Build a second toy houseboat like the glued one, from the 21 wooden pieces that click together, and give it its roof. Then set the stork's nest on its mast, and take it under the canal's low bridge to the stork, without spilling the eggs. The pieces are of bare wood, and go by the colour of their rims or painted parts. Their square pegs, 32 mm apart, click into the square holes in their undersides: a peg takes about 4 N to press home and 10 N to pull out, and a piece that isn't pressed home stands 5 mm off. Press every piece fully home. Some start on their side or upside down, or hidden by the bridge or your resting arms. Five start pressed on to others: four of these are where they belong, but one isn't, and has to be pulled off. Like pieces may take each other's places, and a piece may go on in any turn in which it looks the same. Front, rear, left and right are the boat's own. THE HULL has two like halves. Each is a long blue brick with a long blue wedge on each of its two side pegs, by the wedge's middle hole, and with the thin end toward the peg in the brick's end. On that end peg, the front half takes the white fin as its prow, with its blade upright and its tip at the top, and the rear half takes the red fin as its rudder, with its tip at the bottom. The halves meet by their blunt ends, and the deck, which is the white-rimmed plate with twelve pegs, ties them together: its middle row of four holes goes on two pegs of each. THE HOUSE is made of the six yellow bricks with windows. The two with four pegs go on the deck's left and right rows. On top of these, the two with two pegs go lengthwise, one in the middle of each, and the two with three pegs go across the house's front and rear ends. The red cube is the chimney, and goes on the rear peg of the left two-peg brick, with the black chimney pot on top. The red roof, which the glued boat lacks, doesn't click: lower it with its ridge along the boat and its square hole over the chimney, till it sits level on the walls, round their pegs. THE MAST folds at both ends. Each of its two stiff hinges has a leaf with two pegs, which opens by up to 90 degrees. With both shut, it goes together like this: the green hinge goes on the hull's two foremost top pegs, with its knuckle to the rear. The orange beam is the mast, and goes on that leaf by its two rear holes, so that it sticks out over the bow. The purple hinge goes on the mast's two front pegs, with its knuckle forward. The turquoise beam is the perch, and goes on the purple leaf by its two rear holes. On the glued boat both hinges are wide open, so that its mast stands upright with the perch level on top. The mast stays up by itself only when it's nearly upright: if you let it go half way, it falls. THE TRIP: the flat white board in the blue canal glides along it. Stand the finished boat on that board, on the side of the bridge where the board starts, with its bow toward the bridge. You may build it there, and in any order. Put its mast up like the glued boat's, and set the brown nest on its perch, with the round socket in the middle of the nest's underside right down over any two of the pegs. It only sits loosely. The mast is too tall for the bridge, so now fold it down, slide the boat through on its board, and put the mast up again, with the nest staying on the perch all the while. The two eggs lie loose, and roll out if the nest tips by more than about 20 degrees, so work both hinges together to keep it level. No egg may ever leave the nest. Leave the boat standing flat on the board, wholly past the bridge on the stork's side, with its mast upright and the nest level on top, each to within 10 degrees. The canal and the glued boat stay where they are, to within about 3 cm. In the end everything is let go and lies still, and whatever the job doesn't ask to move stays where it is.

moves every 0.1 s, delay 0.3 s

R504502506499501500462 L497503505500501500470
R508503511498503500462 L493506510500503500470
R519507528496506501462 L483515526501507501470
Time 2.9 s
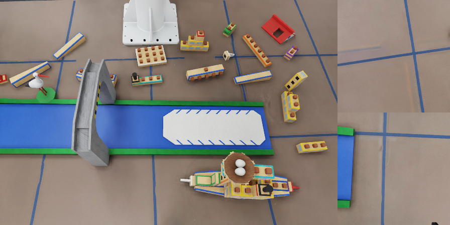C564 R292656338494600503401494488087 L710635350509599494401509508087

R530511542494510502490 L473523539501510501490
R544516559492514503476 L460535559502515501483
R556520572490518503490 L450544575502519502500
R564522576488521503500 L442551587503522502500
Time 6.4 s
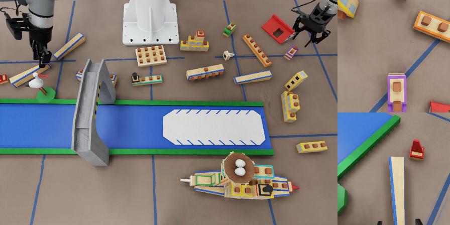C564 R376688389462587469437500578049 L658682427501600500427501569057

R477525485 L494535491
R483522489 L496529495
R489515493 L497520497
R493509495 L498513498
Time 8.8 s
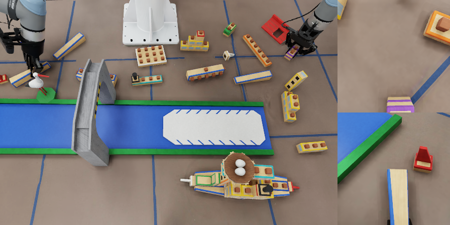C564 R366697382462587468437501578023 L655696422501600500427500569032

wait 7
R500496500 L500495501
R500491500 L500490501
R500480499 L500479501
R500470499 L501470501
R500469499 L501469501
R500471499 L500471500
R500479499 L500479500
R500487499 L500486500
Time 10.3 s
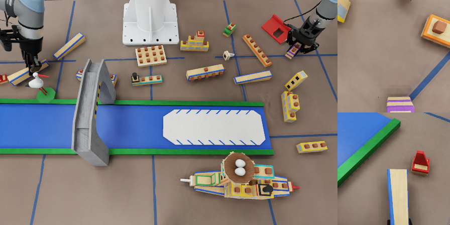C564 R366694383462587468437501578023 L655692422501600500427500569032

R501492499 L500492501
R501496499 L500496501
R501498499 L501498501
hold
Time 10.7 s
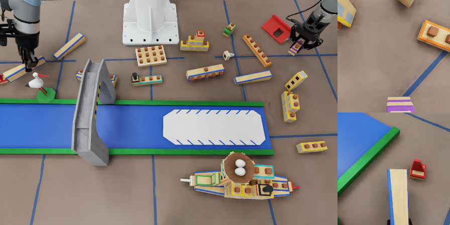C564 R366688383462587468437501578023 L655687422501600500427500569032

hold
hold
hold
R500497501503499499490 L495500502500496500490
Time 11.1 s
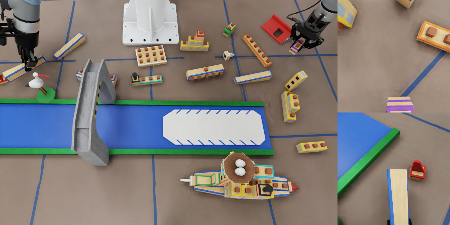C564 R366687382462587468437501578023 L655686422501600500427500569032

R499494502506497497490 L490499504500493500490
R497487508515492493490 L475497510500482500490
R495481513523488489490 L462495516500473500490
R493477518533482484490 L447492522500462500490
R492474523540478480490 L435490527500453500490
R492476526545475477490 L426489531500447500490
R491479528548473474490 L421488533500443500490
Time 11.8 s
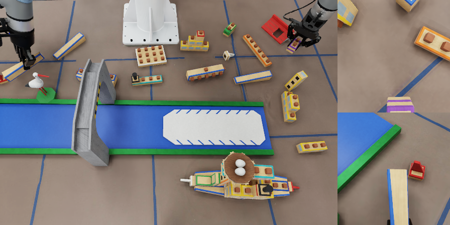C564 R365685384467591476433496574023 L650685424501600500419500559032

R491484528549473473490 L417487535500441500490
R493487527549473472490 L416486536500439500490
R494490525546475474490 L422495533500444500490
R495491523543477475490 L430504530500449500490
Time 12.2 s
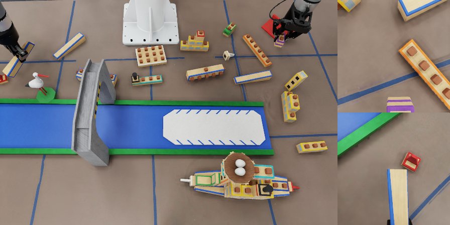C564 R362680390484598507419483556023 L633683430500600501402500521032

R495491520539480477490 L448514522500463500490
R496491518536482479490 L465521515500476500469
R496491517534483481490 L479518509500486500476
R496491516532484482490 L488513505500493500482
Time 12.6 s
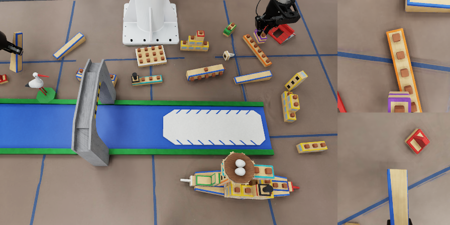C564 R359678396497590543406483528023 L615682438501600501403501474027

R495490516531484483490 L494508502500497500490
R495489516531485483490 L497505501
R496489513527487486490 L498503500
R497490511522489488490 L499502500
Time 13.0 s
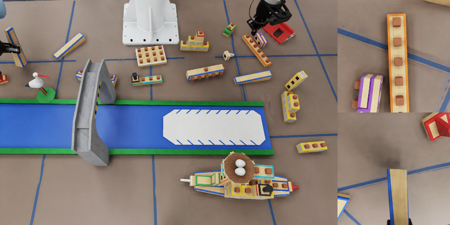C564 R357676401500573568401492509023 L608685441500600501409501460000

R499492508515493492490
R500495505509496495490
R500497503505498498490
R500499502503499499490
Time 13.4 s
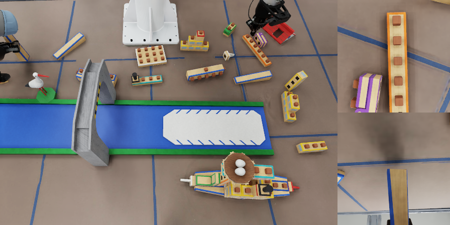C564 R356673404499556583400503497023 L608686441500600501409501459000

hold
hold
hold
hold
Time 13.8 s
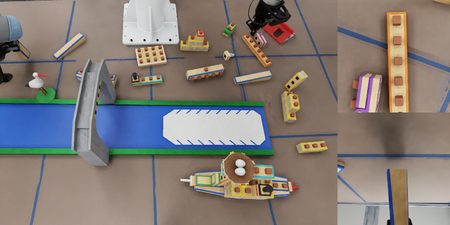C564 R356672405499551586400506495023 L608686441500600501409501459000

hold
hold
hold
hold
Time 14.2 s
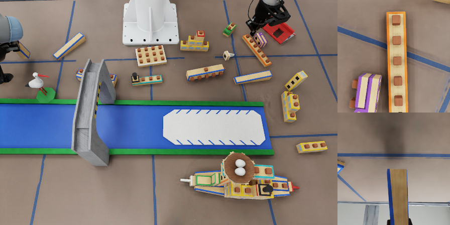C564 R356672405499551586400506495023 L608686441500600501409501459000

hold
L501499500500497501540
L501499500500494502540
L504498500502486504540
L507497500503478506540
L511496500505467509540
L513495500506457512540
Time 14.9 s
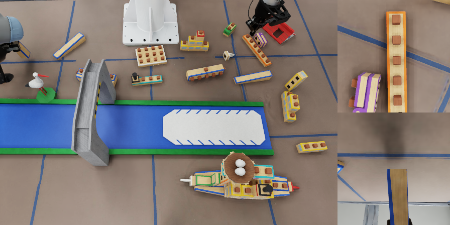C564 R356673405499551586400506495023 L607686441499600501410500457006

L515494499507449515540
L517493499508444516540
L518492499509441518533
L519491498509440518519
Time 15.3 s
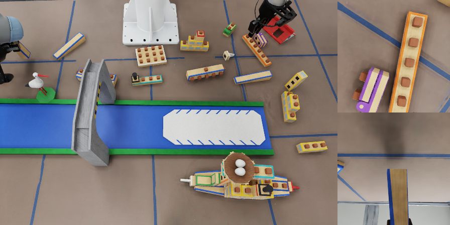C564 R356673405499551586400506495023 L609686441492600503423495436045

L519491498509440518506
L519491498509441518500
L517492498508446516500
L515492498507452515500
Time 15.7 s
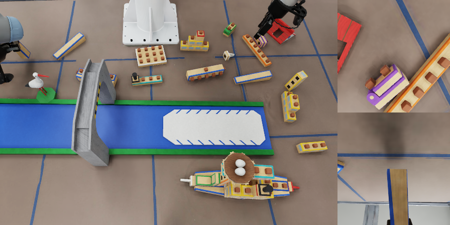C564 R356673405499551586400506495023 L613684440474597500468492406083

L512494498506463511500
L509495499504472509500
L506497499503482505500
L504498499502490503500
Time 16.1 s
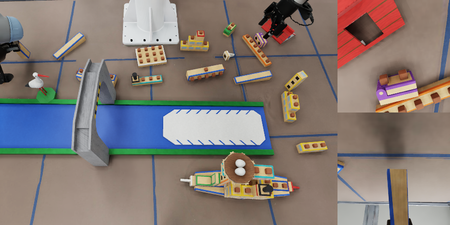C564 R356672405499551586400506495023 L617682440464593493508496400084

L503499500501495501500
L502499500
hold
hold
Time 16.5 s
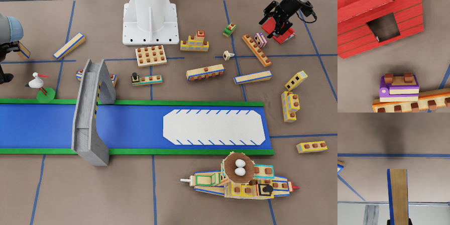C564 R356672405499551586400506495023 L618681440460591488526499403084

hold
hold
hold
hold
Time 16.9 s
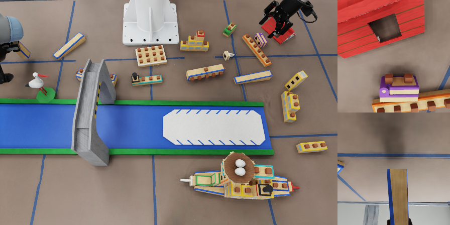C564 R356672405499551586400506495023 L618681440460591488527500404084

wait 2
R500506499 L504506501
R500512499 L508511502
R500517499 L516523503
R500519499 L521534505
R500518499 L515540504
R500516499 L508542502
R500513499 L500536500
R500510500 L495529499
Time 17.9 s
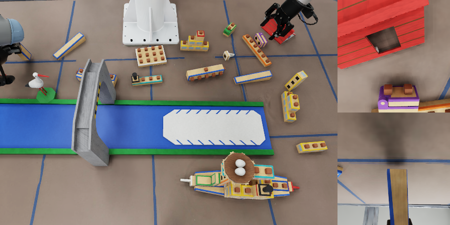C564 R356676405499551586400506495023 L622686440461591488527499404084

R501507500 L495519499
R501504500 L496512499
R501503500 L497507499
L498504499
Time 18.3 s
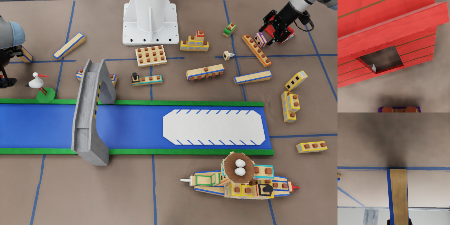C564 R355679404499551586400506495023 L623694441460591488527500404084

L498502500
L499502500
hold
hold
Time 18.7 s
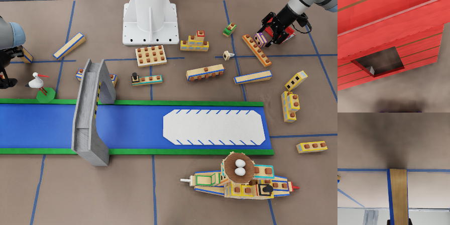C564 R355680404499551586400506495023 L623696440460591488527500404084

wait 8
R501500500500500500526 L500499500500500501460
R501500500500500500526 L500499500500500501460
R501500500500500500526 L500500500500500501460
R501500500500500500526
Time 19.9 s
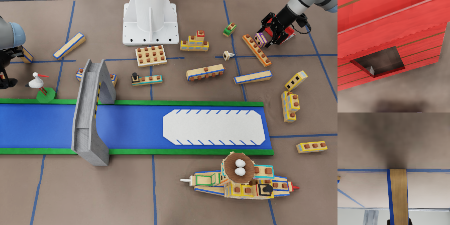C564 R355680404499551586400506495023 L622697441460591488527500404084

R500500500500500500518 L500500500500500500460
L500500500500500500460
L500500500500500500460
L500500500500500500460
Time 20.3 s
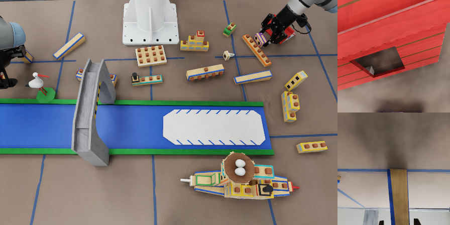C564 R356680404499551586400506495046 L622697440459591488527500404064

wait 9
R500498496
R500495492
R500489481 L500496500
R500483471 L500491500
R500482470 L500480500
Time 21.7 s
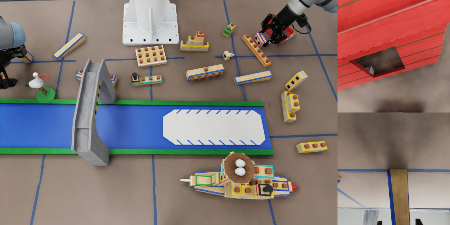C564 R356680404499551586400506495049 L622697440459591488527500404064

R500483472 L501470500
R500488480 L501469500
R500492487 L501471500
R500496492 L501479500
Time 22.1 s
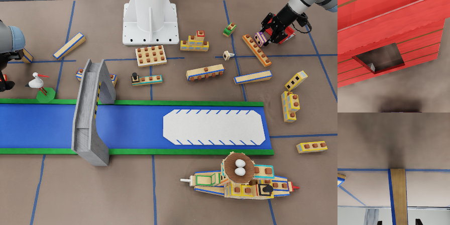C564 R356677399499551586400506495049 L622695440459590488527500404064

R500498496 L501487500
R500499497 L501493500
L501496500
L501498500
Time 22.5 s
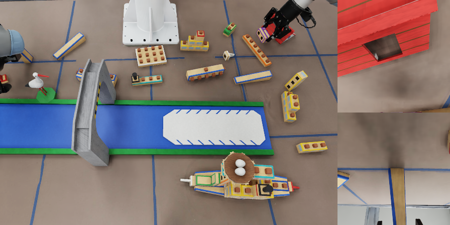C564 R356674395499551586400506495049 L622688441459590488527500404064

hold
hold
hold
R494496498500497499508 L503499497500501496490
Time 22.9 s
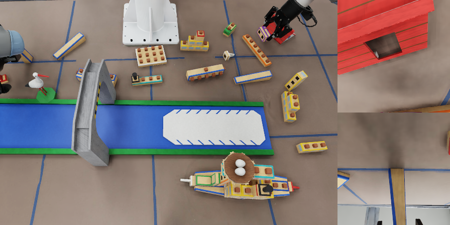C564 R356674395499551586400506495049 L622687441459591488527500404064

R489492496500494498508 L506499494499502492490
R478484491499487496508 L515499487498506482490
R468477486499481494508 L522498480497509474490
R461471482500476493500 L530497473496513465490
R457467479500473492500 L535496468496515459490
R456464477501472492500 L539494465496516455490
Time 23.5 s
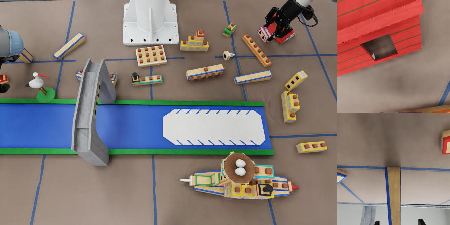C564 R353672394495551586401508490056 L624687439465593488525497403064

R457463475502471493500 L541493464496516454490
R462462474502470494500 L541492463496516453490
R466462473503470494500 L540491463496516453490
R481466475502470496500 L540491462496517452490
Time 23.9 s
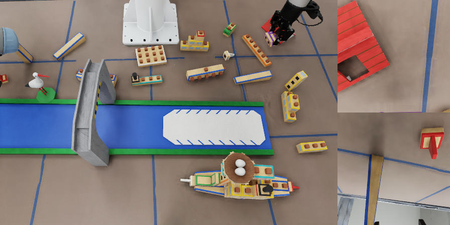C564 R343665389480551584406514469057 L631687432495599487511488401064

R495470476502470497500 L540490461495517451490
R516478481500472498500 L541489459495518449490
R533485487500473498500 L542489458495519447490
R546490492498475498500 L542488456495519446490
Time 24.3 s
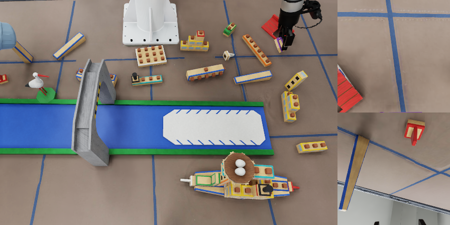C564 R335656383463551578417519448057 L641685424531593482492484402064

R554494497498476498500 L541487456495520446490
R559496501497477498500 L534500463495517454490
R561498505496478498500 L526512470496514463490
R563500510496480497500 L516522480498509475490
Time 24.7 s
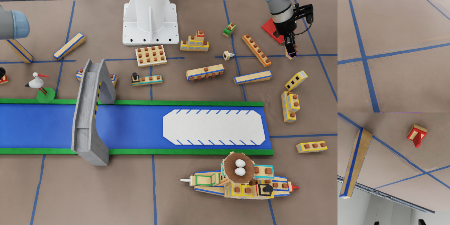C564 R341652379447552567431520430057 L652683414564571472471489405064

R563501514496481496500 L508527488499505485490
R560504521495483496500 L504525494500503492490
R556507526495484495500 L501522497500501496490
R543508532494484498500 L500516498
